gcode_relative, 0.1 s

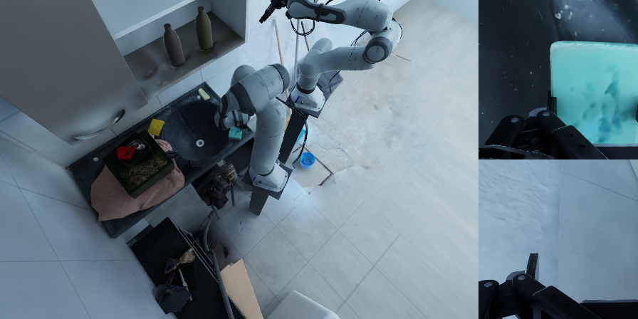R 353 -367 418, 52 -1 -85, 0 100 -1, 87. L 263 134 23, -2 4 -100, -92 -39 1, 66. Camera -108 773 1307, 18 -34 -92, -88 -47 0

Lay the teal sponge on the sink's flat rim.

T2 G91 G1 X-0.6 Y0.6 Z-0.1 A0.0 B0.0 C0.0 S31.4
